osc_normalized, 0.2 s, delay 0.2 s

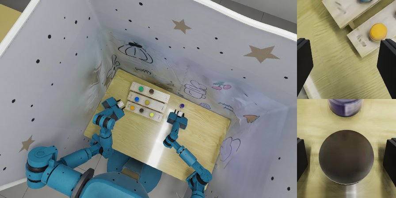R 583 -162 22, 64 -1 -77, -1 -100 0, 60. L 444 241 228, 49 -9 -87, -52 -83 -21, 49. Camera 326 -16 1416, 19 8 -98, 40 -92 0

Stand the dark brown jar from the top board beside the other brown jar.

[-0.046, 0.014, 0.319, -0.003, 0.002, -0.002, -0.65, 0.000, 0.000, 0.000, 0.000, 0.000, 0.000, -0.38]
